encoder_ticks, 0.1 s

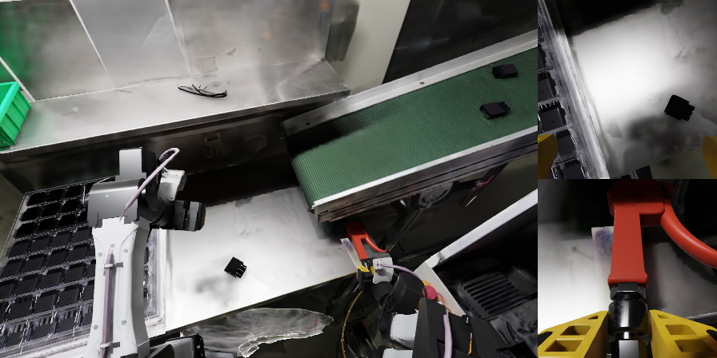R joints -21 83 3 46 -27 -18, 282 -254 26, 85 17 -49, 20 -98 0, 24. L joints 13 76 97 -84 6 12, 269 276 301, 45 1 -89, 0 -100 -1, 94. Camera -59 30 841, 65 4 -76, 6 -100 0
1814,2989,2077,2573,1742,1847,24,2192,2914,3146,1089,2112,2187,94

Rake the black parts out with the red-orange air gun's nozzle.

1815,2987,2081,2578,1741,1846,0,2192,2914,3146,1089,2112,2187,94
